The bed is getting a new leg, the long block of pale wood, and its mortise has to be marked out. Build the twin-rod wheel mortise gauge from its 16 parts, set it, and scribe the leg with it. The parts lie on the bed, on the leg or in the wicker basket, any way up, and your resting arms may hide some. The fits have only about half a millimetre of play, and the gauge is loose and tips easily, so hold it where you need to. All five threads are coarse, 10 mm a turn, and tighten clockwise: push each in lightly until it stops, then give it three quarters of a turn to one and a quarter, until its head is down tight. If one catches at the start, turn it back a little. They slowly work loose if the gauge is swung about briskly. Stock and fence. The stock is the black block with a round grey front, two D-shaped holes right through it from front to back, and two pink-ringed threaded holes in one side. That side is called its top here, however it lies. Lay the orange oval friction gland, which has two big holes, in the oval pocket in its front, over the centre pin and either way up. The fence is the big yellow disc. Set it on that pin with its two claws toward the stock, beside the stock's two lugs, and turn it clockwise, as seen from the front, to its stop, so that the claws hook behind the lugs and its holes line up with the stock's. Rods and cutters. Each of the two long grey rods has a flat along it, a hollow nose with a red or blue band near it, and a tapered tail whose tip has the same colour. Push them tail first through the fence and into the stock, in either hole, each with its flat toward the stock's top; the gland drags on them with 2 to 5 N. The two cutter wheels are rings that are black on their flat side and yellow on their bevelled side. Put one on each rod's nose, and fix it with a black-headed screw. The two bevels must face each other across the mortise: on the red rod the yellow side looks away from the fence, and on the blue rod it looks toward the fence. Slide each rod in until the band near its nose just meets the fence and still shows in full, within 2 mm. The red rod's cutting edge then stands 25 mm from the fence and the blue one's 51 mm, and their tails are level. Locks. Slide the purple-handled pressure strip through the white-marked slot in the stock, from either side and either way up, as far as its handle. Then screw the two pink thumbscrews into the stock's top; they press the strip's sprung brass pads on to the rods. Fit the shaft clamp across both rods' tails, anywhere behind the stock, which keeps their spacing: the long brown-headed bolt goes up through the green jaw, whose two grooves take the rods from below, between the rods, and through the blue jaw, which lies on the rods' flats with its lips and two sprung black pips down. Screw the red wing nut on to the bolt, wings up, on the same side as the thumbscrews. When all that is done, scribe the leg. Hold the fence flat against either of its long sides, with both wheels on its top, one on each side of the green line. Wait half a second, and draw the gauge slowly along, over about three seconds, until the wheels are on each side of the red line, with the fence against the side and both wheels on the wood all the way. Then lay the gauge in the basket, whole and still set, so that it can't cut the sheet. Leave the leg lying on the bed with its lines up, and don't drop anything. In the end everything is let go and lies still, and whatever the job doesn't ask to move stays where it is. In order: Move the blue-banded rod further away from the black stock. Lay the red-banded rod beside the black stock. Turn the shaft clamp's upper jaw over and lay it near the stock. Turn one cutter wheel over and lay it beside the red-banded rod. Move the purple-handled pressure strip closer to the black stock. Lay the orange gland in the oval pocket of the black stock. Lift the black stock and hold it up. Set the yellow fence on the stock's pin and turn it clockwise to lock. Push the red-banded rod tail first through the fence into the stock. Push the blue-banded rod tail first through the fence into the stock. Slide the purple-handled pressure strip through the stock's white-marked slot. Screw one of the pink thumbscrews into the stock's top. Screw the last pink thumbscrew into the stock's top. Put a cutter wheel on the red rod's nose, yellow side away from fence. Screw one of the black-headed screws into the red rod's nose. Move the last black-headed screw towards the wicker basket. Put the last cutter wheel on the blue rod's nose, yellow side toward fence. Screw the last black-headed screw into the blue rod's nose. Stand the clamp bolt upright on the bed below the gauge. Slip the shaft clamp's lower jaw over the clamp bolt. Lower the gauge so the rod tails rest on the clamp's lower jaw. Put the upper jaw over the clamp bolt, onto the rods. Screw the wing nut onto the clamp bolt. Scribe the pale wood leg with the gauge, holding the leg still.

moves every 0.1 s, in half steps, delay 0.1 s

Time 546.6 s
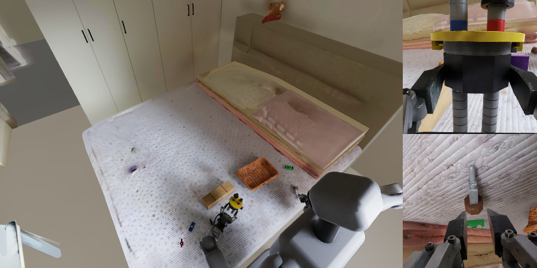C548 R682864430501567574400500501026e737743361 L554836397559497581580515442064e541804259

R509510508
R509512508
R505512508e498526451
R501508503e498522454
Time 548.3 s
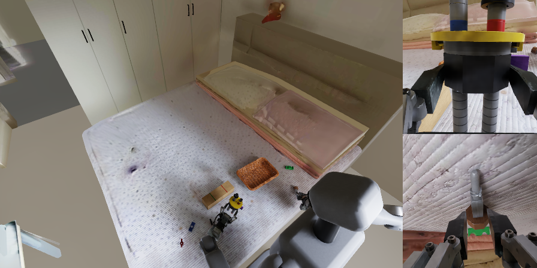C548 R683872439504566575400501505026e733760342 L554836397559497581580515442064e541804259

R504510512
R502508515
R500506512
R500506504500500500474e490516482
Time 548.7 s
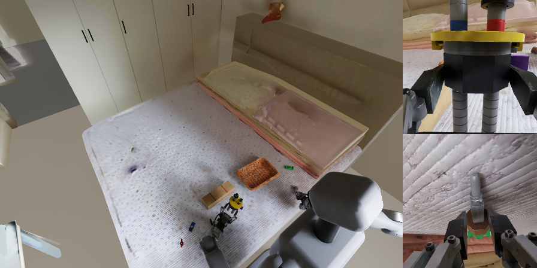C548 R683874441504566575400500506026e731765337 L554836397559497581580515442064e541804259

R500504500500500500474e491514480
R502500501502502501483
R501500503500500500488
R499500502500500500488
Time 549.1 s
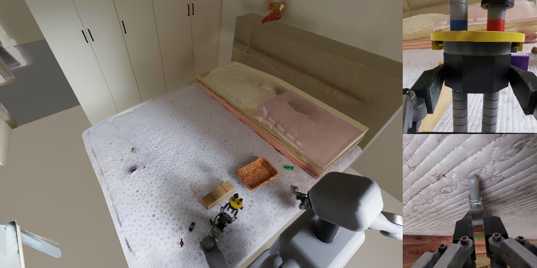C548 R683875441504566575400501505013e730766335 L554836397559497581580515442064e540804259

R499500502500500500488
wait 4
R500488500 L477484499
R500474500 L453466496
R500466500 L436454497499502502490
R501478498e502494485 L460470500
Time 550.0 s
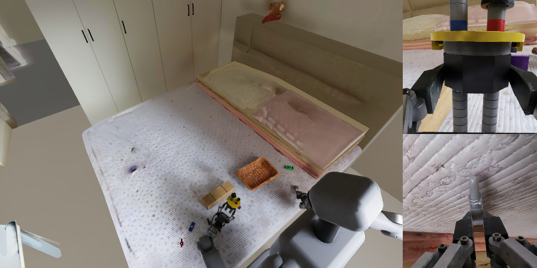C548 R683872441504566575400500506013e731765335 L548832397559497580580514441064e538803259

R500478500e502494482 L458482499
R502468501 L445488494e485496512
R501460503 L423486494e476494516
R500458504494506506490 L419496496
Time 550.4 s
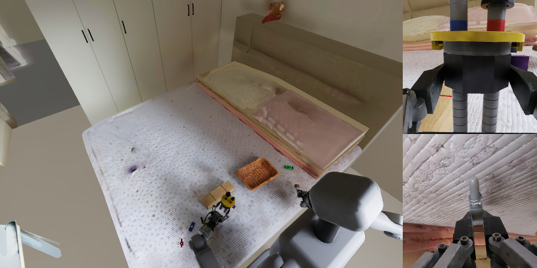C548 R683867441504566575400500506013e732762333 L538827396561498579579514440064e533801261

R497458508485510512490 L424514492
R494448517484510514490 L423522491
R489450514486510515490 L425532491
R480456509486510515490 L429540493500496500490
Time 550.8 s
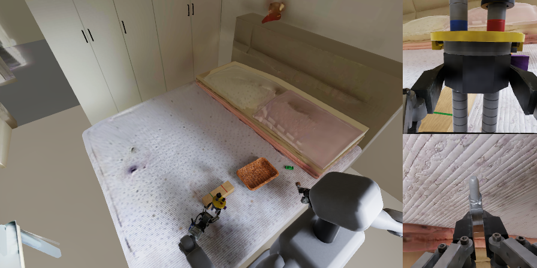C548 R682860442503575566401493513013e734758334 L524829394561497579579515440064e527800266

R476462504484510514490e504492517 L433546493
R483472508493506507490e505494515 L460530496
R472470503489508510490 L481510500
R455470488478516519490 Le487492494
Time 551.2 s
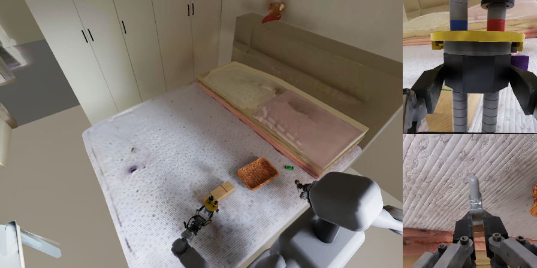C548 R678854441501582557403486522013e734757337 L514836393559498580580515442064e523798272

R434456496479516522490 Le486490491
R432460492479516522490e492520540 L501504498
R454472502490508512490e497506531
R458478499491508511490
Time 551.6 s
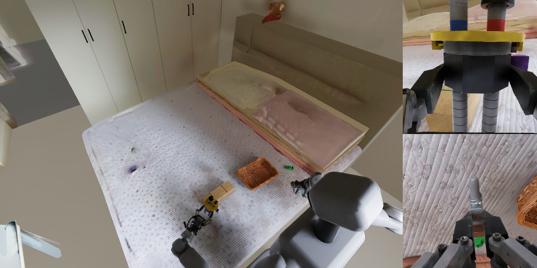C548 R667849438495590542409478536013e733761341 L514836393559497580580515442064e522798272

R443484481480514516490
R450482490487510513490
R447482490489508514490e495504535
R438488475482512517490e497498543 Le488492493
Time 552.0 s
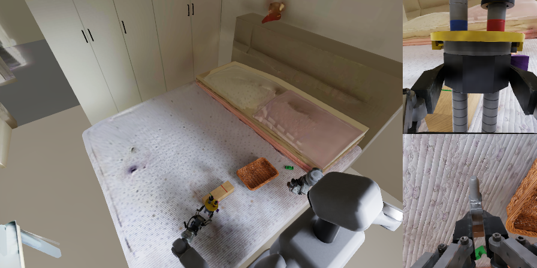C548 R658846434489594532415474546013e731765347 L514836393560497580580515441064e522797272

R443488481485510512490 Le486490491
R442492480485508512490
R433492474483510515490
R434494477484512514490e496492547
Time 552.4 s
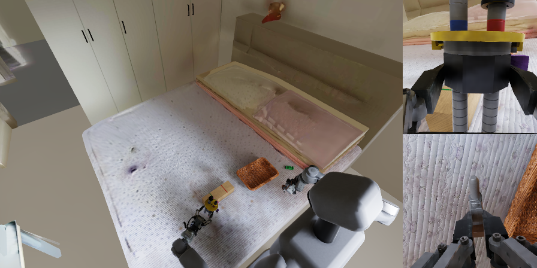C548 R646845429481596521422472556013e729766354 L514836393559498580580515441064e520797271

R433496474484512514490e498482551
R440500471485508512490
R437500469484508514490
R456500479489506510490e495496527
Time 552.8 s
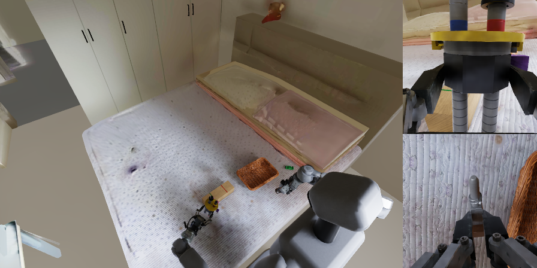C548 R632844423473595511430472565013e727766362 L514836393559497580580515441064e520796271

R455502481490508508490e496490533
R448506474487508509490
R433504467485508512490
R455502478490506508490
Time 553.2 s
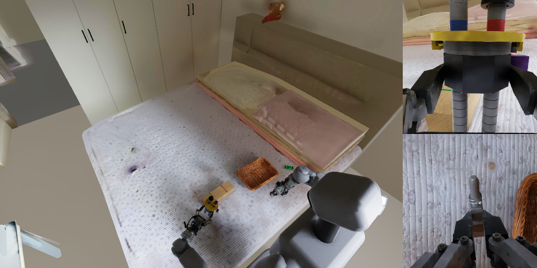C548 R622845417466594505436473572013e725768366 L514836393559497580580515442064e520796271

R453502477490506508490e485516512
R443506471488508511490e479524510 Le492494495
R434506466488508511490 Le492494495
R457504475490506508490
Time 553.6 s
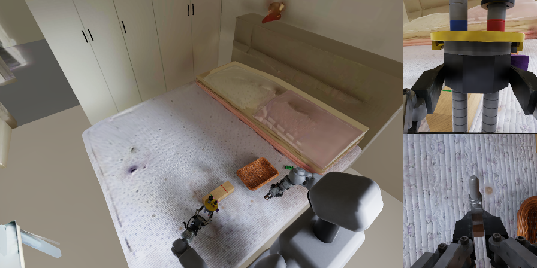C548 R611846412460592499442475577013e720773368 L514835393559497581580515442064e519796271

R452504475490506508490
R444508472487508509490
R432508462486508510490
R454506476490506508490e462548474
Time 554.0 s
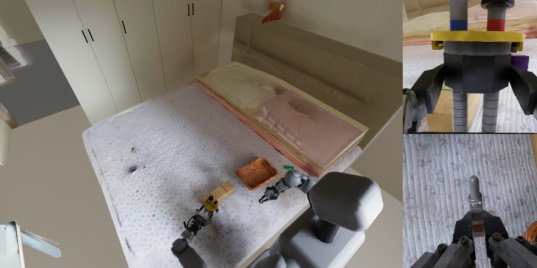C548 R600847406454589494447478582013e714781366 L514836393559497580580515442064e519796271

R454506476492506509490e458552466
R442508473489508510490
R433508464486508510490
R454506476491506506490e458540469
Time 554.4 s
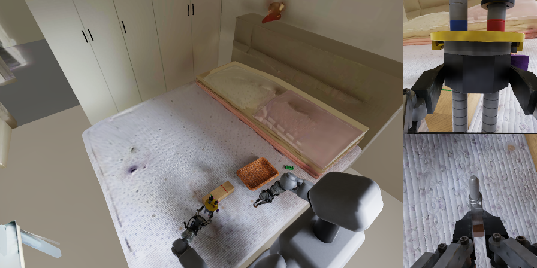C548 R590849401449585490452481586013e706790361 L514836393560497580580515441064e519796271

R455506474493506507490e455542459
R439508469489508510490
R434512463486508510490
R457508475491504506490e454532461
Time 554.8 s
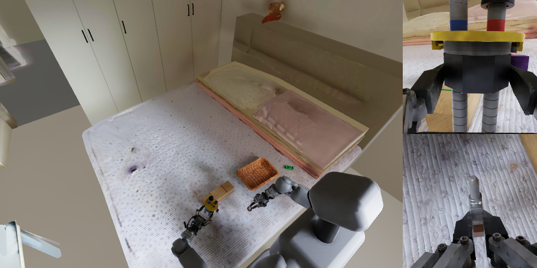C548 R579850395444582487457485589013e697797355 L514836393559497580580515442064e519796271

R458508473491504506490e448534451
R441508470489508510490
R434512463489508510490
R455508474491506506490
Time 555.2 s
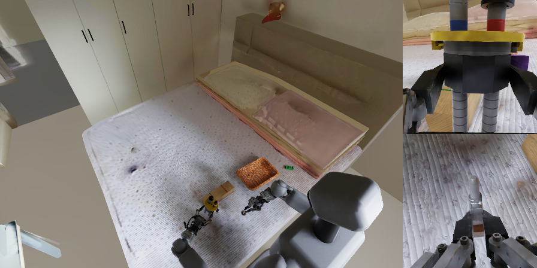C548 R569852389439578484462488592013e688803347 L514836393559497580580515442064e519796271

R456508472491504506490e456518461
R445512470490506508490e446520454
R433512460489508510490
R458510473492504505490
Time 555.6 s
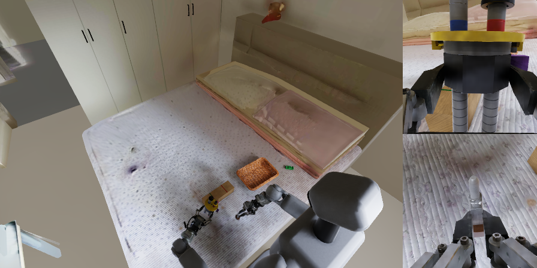C548 R558855384434573483466492594013e679807341 L514836393559497580580515442064e519796271

R458512469492504505490
R445514470491506506490
R437518458489504507490
R456512472492504505490
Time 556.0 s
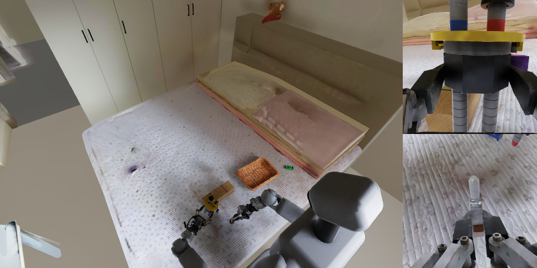C548 R548857378431570481470496595013e672808336 L514836393559497580580515442064e519796271

R459514472494504506490e468504472
R454518471494504506490
R458522466492504505490
R468518475493502503490
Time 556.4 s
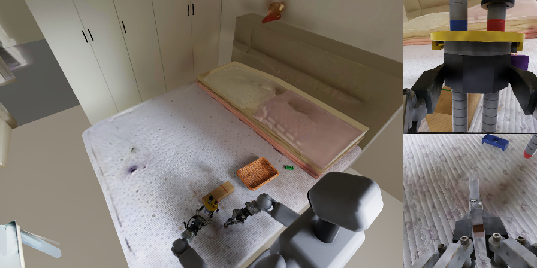C548 R539861373428566480473499596013e666809331 L514836393559497580580515442064e519796271

R482520484
R488522493
R492522495
R493518493
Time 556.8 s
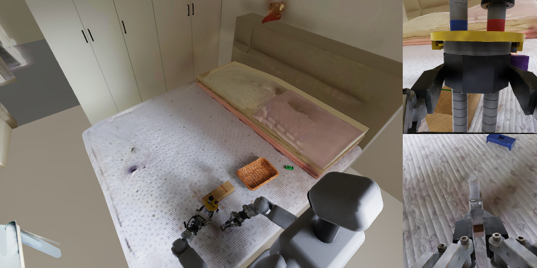C548 R536865370427565479473500596013e663809330 L514836393559497580580515442064e519796271

R493514496
R493510496
R495506497
R497506498e506500506
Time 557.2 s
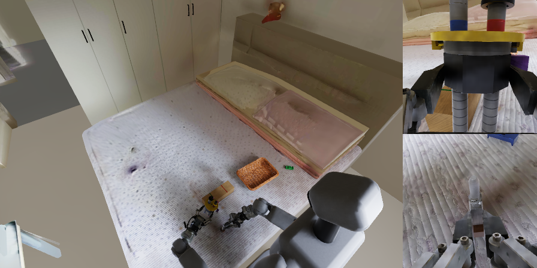C548 R535868370427565479473501596013e662809330 L514836393559497580580515442064e519796271

R497508498e506500506
R501512498
R501508498
R501506498
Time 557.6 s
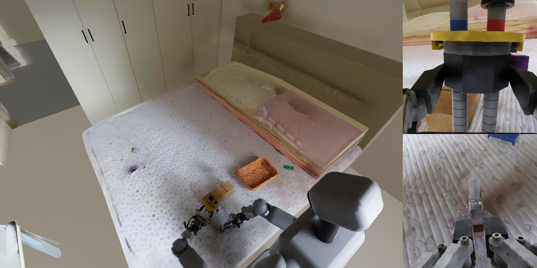C548 R535869369427565479473500596013e662809331 L514836393559497580580515442064e519796271

R503506499
R503506499
R503506499
R503506499
R503506499
R503506499
R503506499
R503506499500500500514
R503506499500500500512
R503506499501500498510
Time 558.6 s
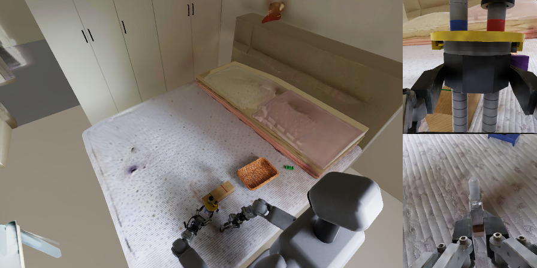C548 R534870369426564479473500596017e662809331 L514836393559497580580515442064e519796271

hold
hold
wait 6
R517486503
R532472509
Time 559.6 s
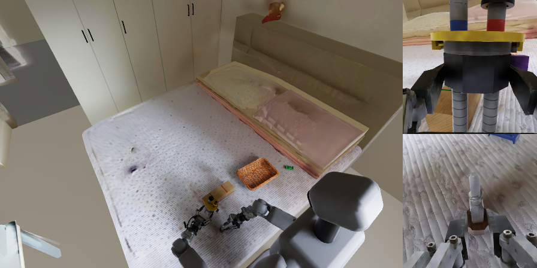C548 R535869369427565479473500596024e663809331 L514836393559497580580515442064e519796271

R545466514
R552468519
R562480522504500498540
R569492525509500496540
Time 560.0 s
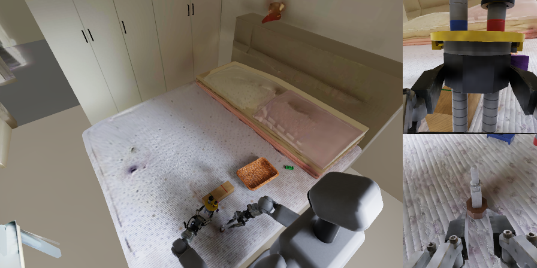C548 R544864372427565479472499596029e670808330 L514836393559497580580515442064e519796271

R568496524509498496540
R568498524510496495525
R569498529512496496513
R571500530512496496505
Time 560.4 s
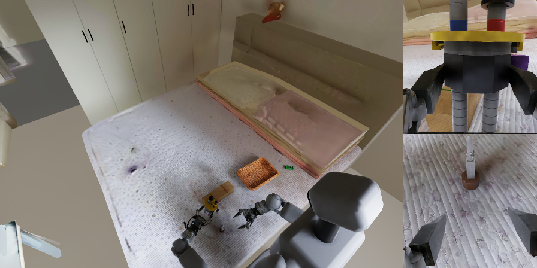C548 R558863376429569483470493595074e680806331 L514836393559497580580515442064e519796271

R549502519508498495500
R548500521508498495500
R557498526512496496500
R570500535513496494500
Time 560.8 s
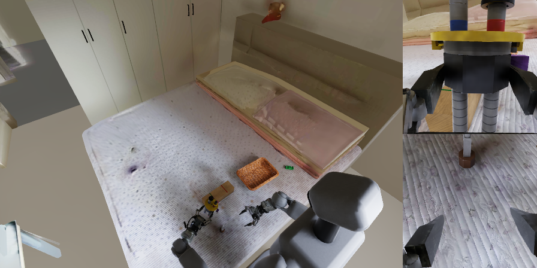C548 R569863381432572486468488594077e688803331 L514836393559497580580515442064e519796271

R547500523508498495500
R547500523508498495500
R556500528512496496500e528484494
R569502537514496492500e530482493
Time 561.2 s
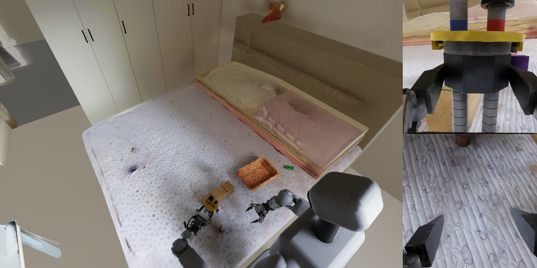C548 R578863385434574489466483592077e695800332 L514836393559497580580515442064e519796271

R549500524509498494500
R548500525508496495500
R556500531510494495500
R568502538514496492500
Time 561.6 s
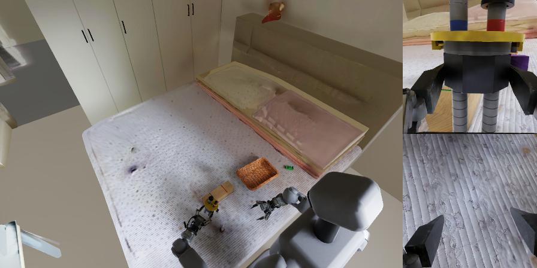C548 R591863392438578494461476589077e701796332 L514836393559497580580515442064e519796271

R546500524510496495500
R548500525509496494500
R557500534511494493500
R567500540514494490500
